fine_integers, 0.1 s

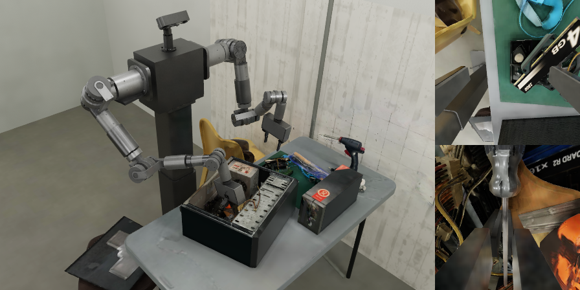R 525 -61 62, 29 9 -95, -96 7 -28, 5. L 342 376 138, -13 -2 -99, 99 3 -13, 79. Camera 1502 -1046 1374, -61 55 -56, 67 74 0
52520,-6081,6240,-19663,20782,-1952,514,34225,37649,13806,-21341,-21930,1594,7920

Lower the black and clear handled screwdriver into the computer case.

52518,-6085,6204,-19677,20796,-1963,1829,34222,37660,13805,-21339,-21931,1597,8000
